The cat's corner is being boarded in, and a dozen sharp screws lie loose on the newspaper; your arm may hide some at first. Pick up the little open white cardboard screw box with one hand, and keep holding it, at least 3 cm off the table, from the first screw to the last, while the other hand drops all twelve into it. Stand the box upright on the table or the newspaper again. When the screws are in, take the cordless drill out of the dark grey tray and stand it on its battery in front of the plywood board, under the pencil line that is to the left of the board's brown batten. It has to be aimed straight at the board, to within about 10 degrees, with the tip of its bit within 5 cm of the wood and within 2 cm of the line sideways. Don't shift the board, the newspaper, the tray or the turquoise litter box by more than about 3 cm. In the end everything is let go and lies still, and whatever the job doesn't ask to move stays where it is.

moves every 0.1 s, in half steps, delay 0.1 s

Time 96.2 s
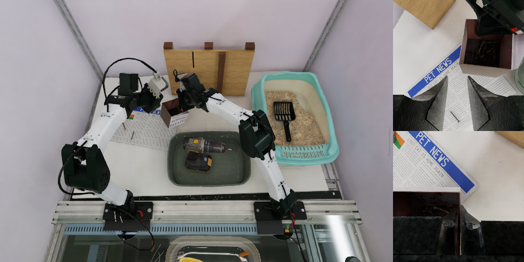C559 R471714412443563553579524557003 L444693396543561567567527431029

R496496502 L442496459488488490500
R496496502 L446498457488488490500
R498496501 L436496455488486488500
R499496503 L447494459490488489500
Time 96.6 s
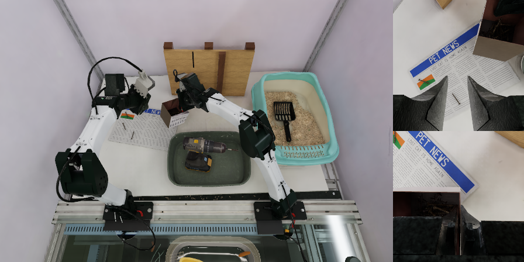C559 R471714412443563553579524557003 L433692393536564568574524438029

R499496503 L449496458489490487500
R498496501 L449498460489490487500
L439500461489486487500
L451494468494490487500
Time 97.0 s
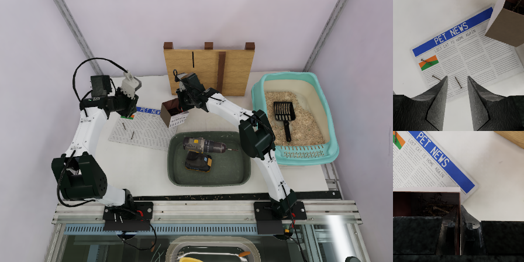C559 R471714412442563553578524557003 L419693388527568568583519448029

L462508472497490488500
L470524475497490488500
L465544475497486488500
L476542478497490488500
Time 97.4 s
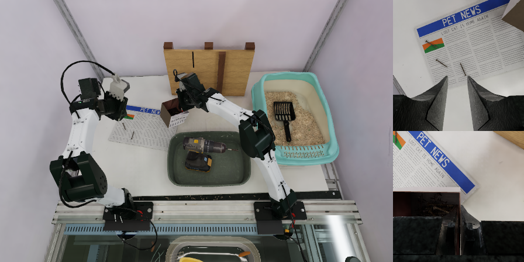C559 R471714412442563553578524557003 L411696384522571567588515455029

L490552489499488489500
L505558502501486493500
L508580503499482494500
L507566505501484493500
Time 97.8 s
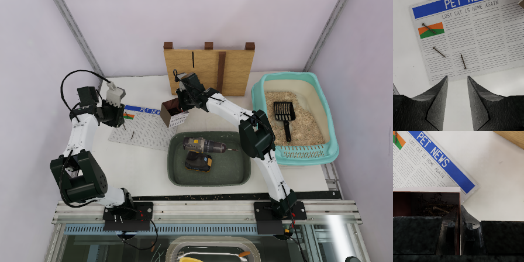C559 R471714412442563553578524557003 L408705381517575564592510463029

L511566513502482495500
L513572518502480495500
L519586515499478494500
L517576512499482494500
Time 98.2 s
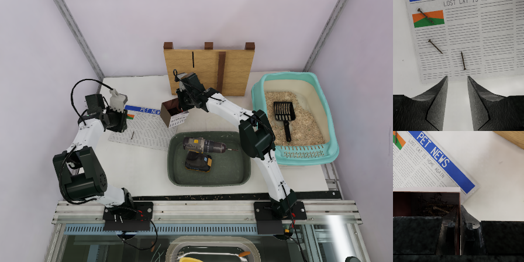C559 R471713412442563553578524557003 L408718380510578562596508474029

L512564512502484495500
L511548514505486496500
L513544514505488496500
L516542510505490496500
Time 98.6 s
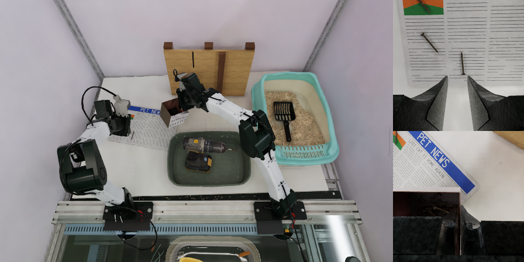C559 R471713412442562553578524557003 L409727381505580560598507483029

L514536506505492496500
L513530505505494496500
L514524506504496494500
L515524504502498495500
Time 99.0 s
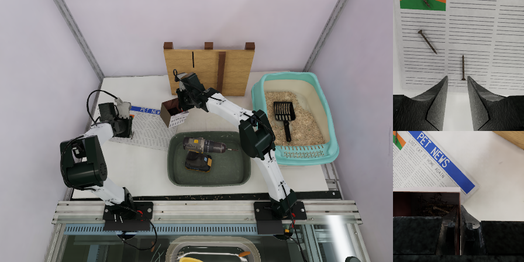C559 R471713412442562553578524557003 L409732381501580560599507489029

L518524500
L520526499502500495500
L519522498
L519518498502502495500
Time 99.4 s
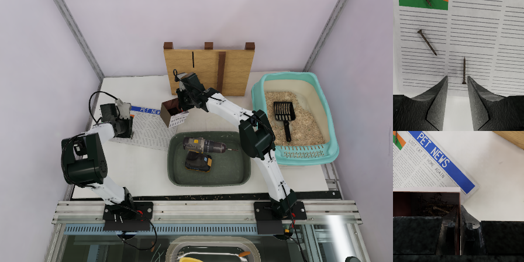C559 R471713412442562553578524557003 L409734382499581559599507492029

L517512498505504496500
L517508498505504496500
L519508498505506496500
L519508498502506495500
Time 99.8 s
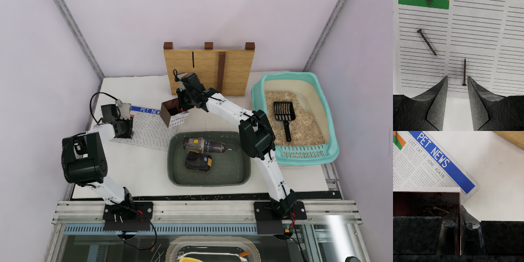C559 R471713412442562553578524557003 L409735382498580559599507493029

L519506498502506495500
L514500502503504496500
L512500501503504496500
L506500499
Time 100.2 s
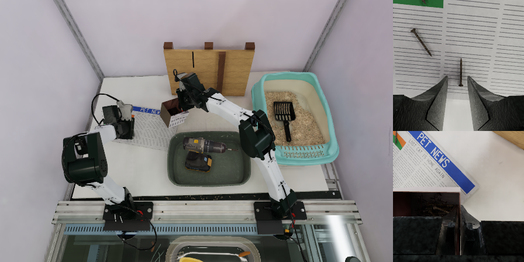C559 R471713412442562553578524557003 L411736382500580560599506491029

hold
hold
hold
hold
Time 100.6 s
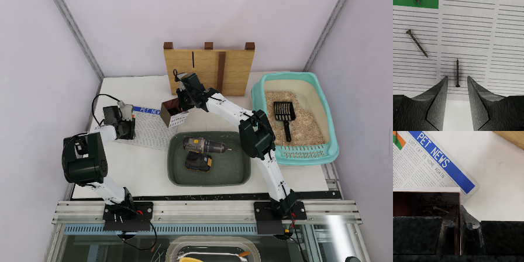C559 R471713412442562553578524557003 L411736382502580560599505490029

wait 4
L498504501
L499512503
L499518503
L498522501
L498528501
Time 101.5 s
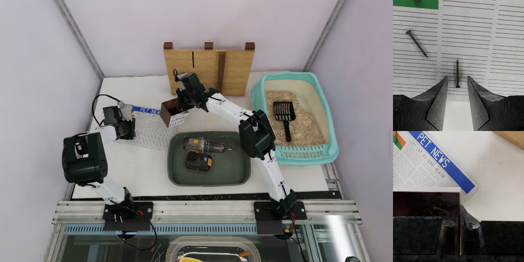C559 R471713412442562553578524557003 L411737382502579561599505490029

L498530501
L499528503498500501472
L500532496496500500472
L497530490494500501483
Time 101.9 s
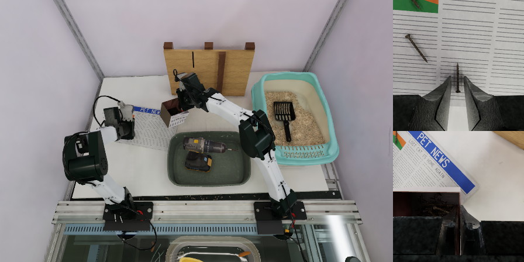C559 R471713412442562553578524557003 L412738384502578563599505490012

L496528487492498502500
L497484484489512496500
L498440483491526491500
L498396483491538486497
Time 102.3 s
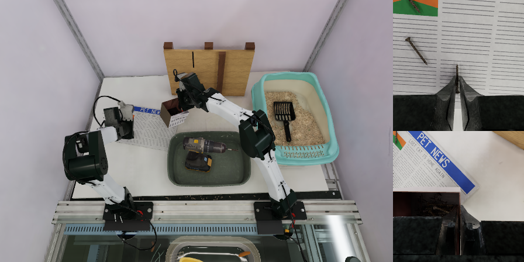C559 R471713412442562553578524557003 L412737383506579561599503487005

L497356490497546484497
L505340491500552482497
L512350479497556479497
L526364467490556478497
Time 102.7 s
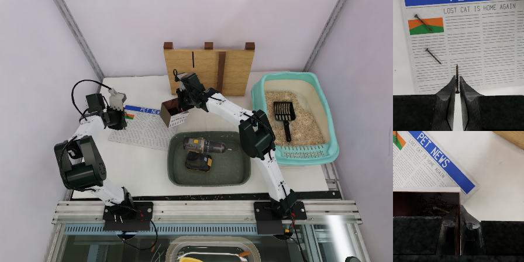C559 R471713412442562553578524557003 L407717386519575563596500472005

L538370464489556477497
L574390473486558476497
L601414480485558474497
L618454483483552475497
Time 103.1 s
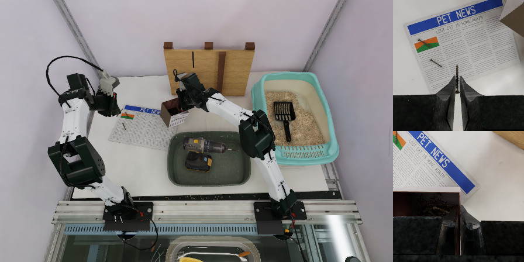C559 R471713412442562553578524557003 L410692388540572557585495448005

L627480487484546477497
L623496492488540479497
L610500502490536480497
L604498512496534482497
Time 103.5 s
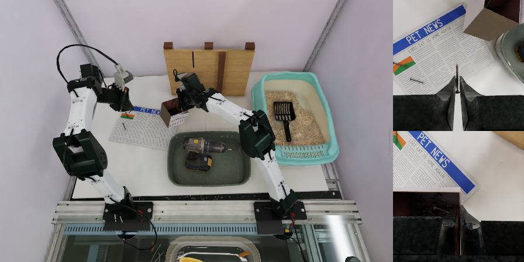C559 R471713412442562553578524557003 L425690388555571545573486433005

L604498516498534481497
L576496510499526485497
L577496512499526485497
L579494515501526484497
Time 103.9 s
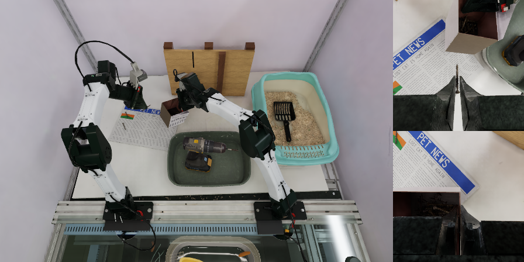C559 R471713412442562553578524557003 L438692390565568535562480424005

L595494521501530484497
L579496513500526487497
L579496513500526487497
L579494513501526484497
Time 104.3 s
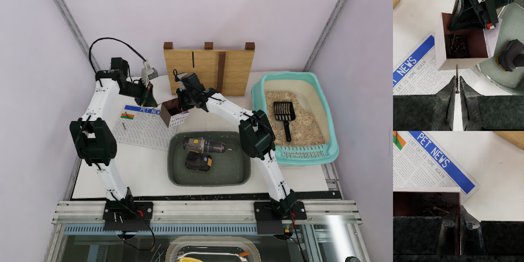C559 R471713412442562553578524557003 L448693393571565528553478418005

L592494520503530483497
L578498509499526485497
L562502503497518490497
L544500499497510493497
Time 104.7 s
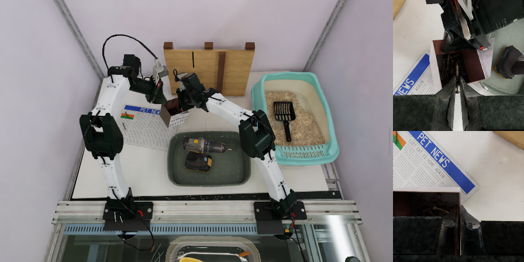C559 R471713412442562553578524557003 L458694397576561521542478412005

L533496499499506494497
L531498500499506494497
L523500502497504493525
L517504498495502494525
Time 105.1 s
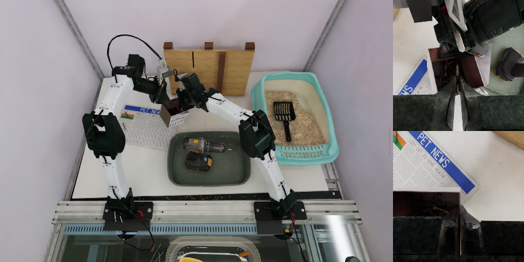C559 R471713412442562553578524557003 L461694398577561520540479411006

L486502507492486497521
L457500512490470503500
L430498516489456505500
L409484522492446511500
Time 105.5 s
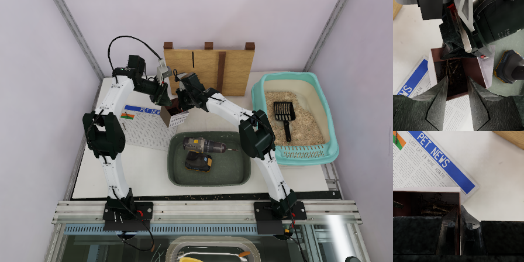C559 R471713412442562553578524557003 L460696398576561522544476414029

L398474527495442513500
R504502503 L386484535497438517500
R504502505 L390504534493438517500
R504502503 L400516528490440516500
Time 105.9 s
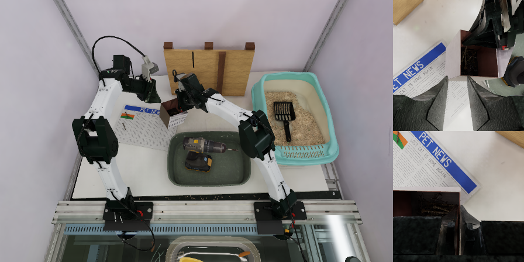C559 R470713412442562552578524558003 L445694402563566541569477432028

R504502503 L408524527493440517500
R504502503 L408526527494440516500
R504502503 L408532527497438517500
R504502503 L410534530499438516500
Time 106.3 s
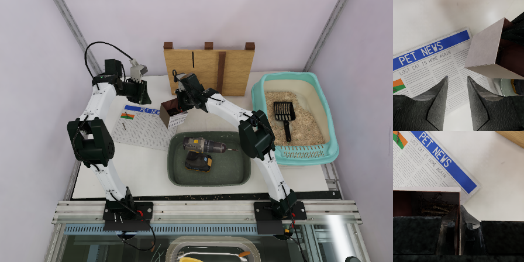C559 R470713412442562552578524558003 L435699403548572550584478451028

R504502503 L415540530499438516500
L416544529499438516500
L417546531500436518500
L416548532502436519500
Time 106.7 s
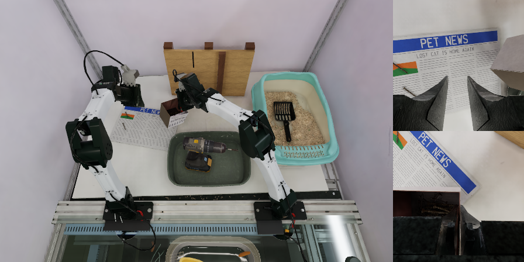C559 R470713412442562552578524557003 L426708406528578557596483476028

L416550532502436519500
L413554531500434518500
L411560532500434518500
L410570530497434517500
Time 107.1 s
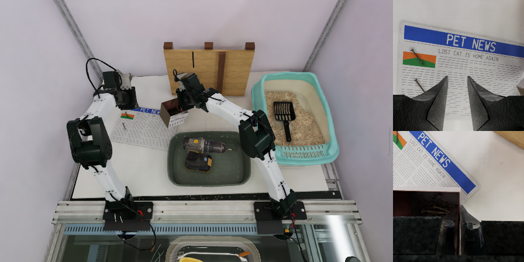C559 R470713412442562552578524557003 L417716409506579561600491502028

L432558520495450513500
L437554517497452512500
L441544515499456512500
L443544515499458512500
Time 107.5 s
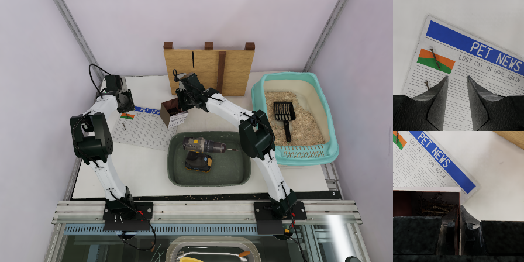C559 R470713412442562552578524557003 L410724412488581558597497524028

L452540510498466510500
L461538506496468511500
L467532505498472510500
L471532505498474510500
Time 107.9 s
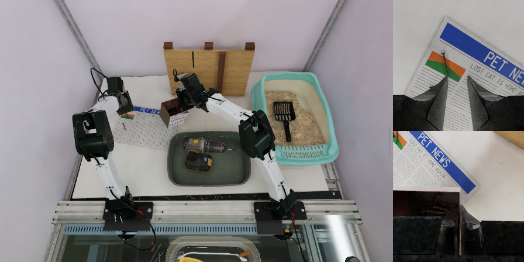C559 R470713412442562553578524557003 L406729413478581555593500537028

L475530503498476510500
L477530502497478508500
L479528502497478508500
L483528502497480508500
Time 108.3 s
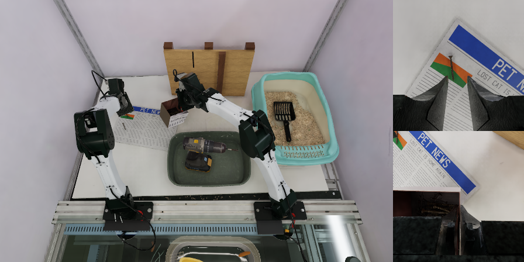C559 R470713412442562553578524557003 L404732414472581552589502545028

L484528503499480507500
L487520504499484507500
L491514504499488507500
L493510503499492507500
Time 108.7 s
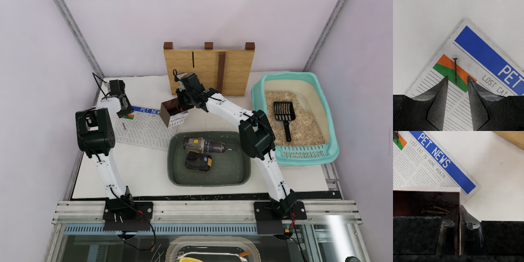C559 R470713412442562553578524557003 L402735414468581549586504551028

L495508503499494507500
L495508504498494505500
L497508504498494505500
L497508504500496504500
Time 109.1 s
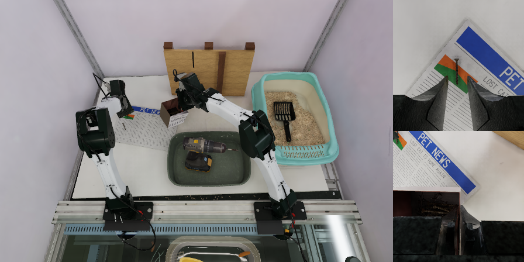C559 R470713412442562553578524557003 L402736414466581548585505552028

L497502504
L496494506
L495494504
L497494504
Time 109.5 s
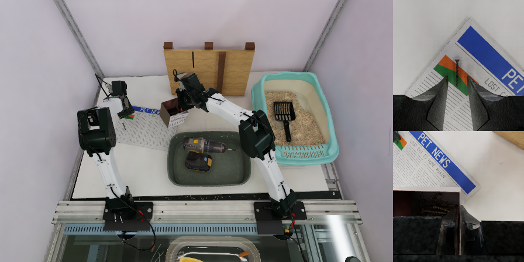C559 R470713412442562553578524557003 L402737414464580548585506553028

L499496503
L501496502
L501496502
L501496502
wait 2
L497504504500502500500
L495510504500506500500
L495516504
L496524502
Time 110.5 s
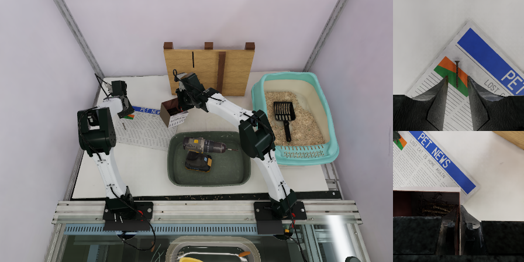C559 R470713412442562553578524557003 L402736415464579549585506553028

L499530498497506499500
L499536494495506498500
L500540491495506498472
L501542488493506499472
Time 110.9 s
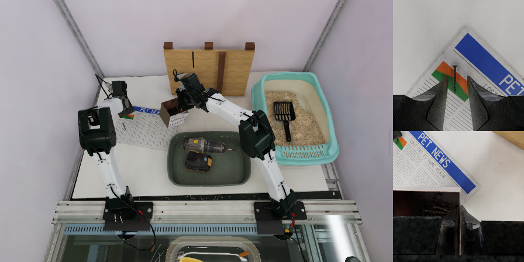C559 R470713412442562553578524557003 L401737416464578551585505553023

L502534486493506499483
L500532482493506499500
L506500479494522501500
L509468478497538504500
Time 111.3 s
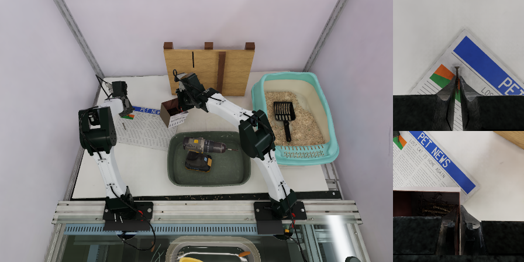C559 R470713412442562553578524557003 L401738418464577552585504552005

L531444472501552506497
L548418470506558508497
L561404475511562508497
L569404478513564509497
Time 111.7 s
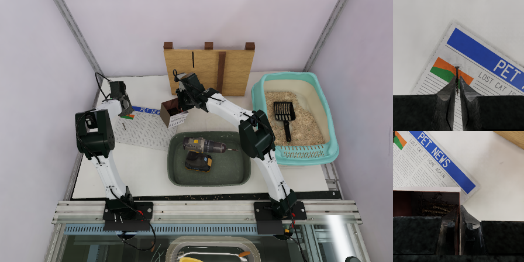C559 R470713412442562553578524557003 L404729414473575561594506533005

L581418474511568508497
L587430469509570509497
L586432467506568508497
L584430466507568510497
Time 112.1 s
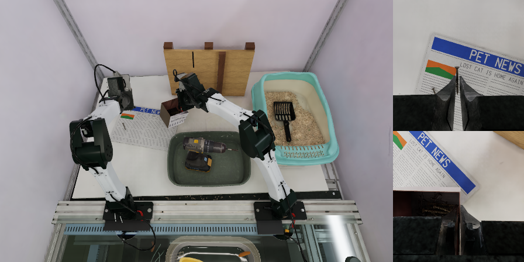C559 R470713412442562553578524557003 L412717413487569571599508510005

L585430463507568510497
L586430463507568510497
L591430463507568510497
L594428465509570509497
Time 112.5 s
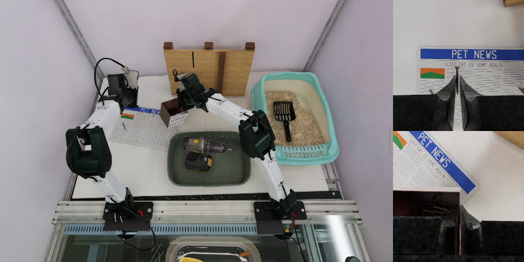C559 R470713412442562553578524557003 L422706409504565576598513483005

L597430466511568508497
L597432466512566507497
L576450470509552505497
L581460470511552504497
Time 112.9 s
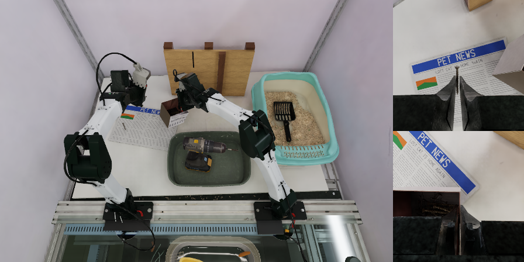C559 R470713412442562553578524557003 L433698406523562575589518458005

L586468467512554506497
L575472470509546505497
L584476466511550504497
L588482466512552503497
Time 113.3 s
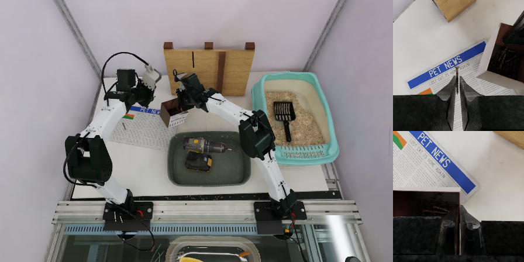C559 R470713412442562553578524557003 L443696404536561571578522442005

L575482470512546503497
L584486466512550503497
L587488464512552503497
L574490469512546501497
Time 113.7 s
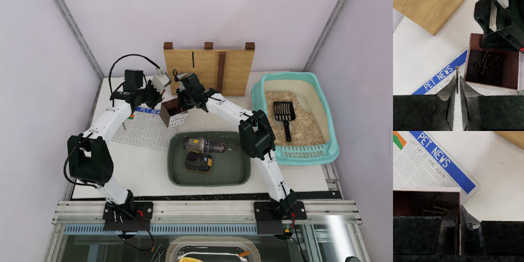C559 R470713412442562553578524557003 L453695402548559565563528428005

L564496471509534500497
L551502477506522499497
L536504483504514498497
L528508484502512499497
